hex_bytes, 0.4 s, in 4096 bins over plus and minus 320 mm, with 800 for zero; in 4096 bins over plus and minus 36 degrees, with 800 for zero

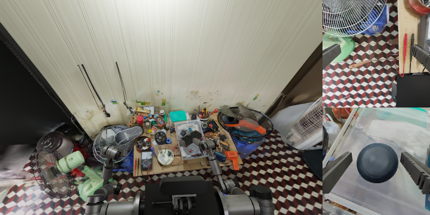R 174 1141 669, -34 60 72, 88 -7 48, 62. L -353 1101 445, -2 96 28, 100 2 3, 92. Camera 1294, -2 76 65, 100 2 0

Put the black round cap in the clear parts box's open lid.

8628107248058077FE52D800800800800800800000
